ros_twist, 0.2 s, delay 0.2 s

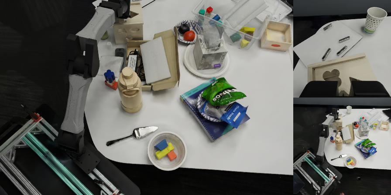R 585 276 143, 67 41 -61, 53 -85 1, 0. Camera 20 -348 978, 32 29 -90, 65 -76 -1

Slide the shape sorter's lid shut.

twist: {linear: {x: 0.026, y: -0.043, z: 0.057}, angular: {x: 0.01, y: -0.09, z: -0.12}}
gripper: {position: 0.000}
